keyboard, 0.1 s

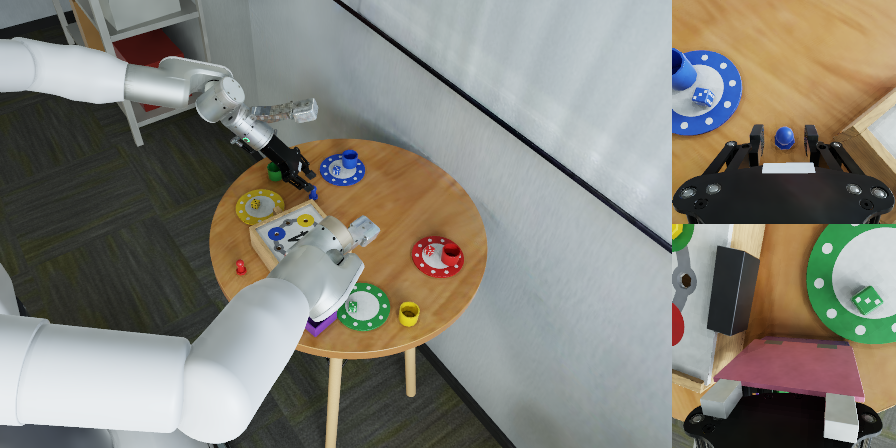R -29 876 574, -6 96 28, 71 24 -67, 15. L -43 847 867, 64 77 -5, -7 0 -100, 32. Camera 911, 2 75 66, 100 -2 0

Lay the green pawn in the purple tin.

R> f3 x15
